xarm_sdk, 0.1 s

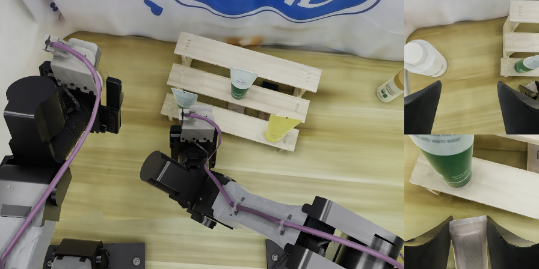R 257 22 34, 84 0 -54, -3 -100 -5, 40. L 301 175 223, 80 -25 -54, -29 -96 1, 70. Camera 80 6 905, 20 -1 -98, -3 -100 0
right.set_servo_cartesian([256.7, 21.8, 33.9, -175.1, -57.0, -5.7])
right.set_gripper_position(387)
left.set_servo_cartesian([300.6, 174.6, 222.9, 179.2, -57.0, -16.2])
left.set_gripper_position(681)

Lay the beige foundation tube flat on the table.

right.set_servo_cartesian([255.0, 7.4, 22.0, -182.1, -59.2, -0.2])
right.set_gripper_position(333)
left.set_servo_cartesian([300.6, 174.6, 222.9, 179.1, -57.0, -16.2])
left.set_gripper_position(686)
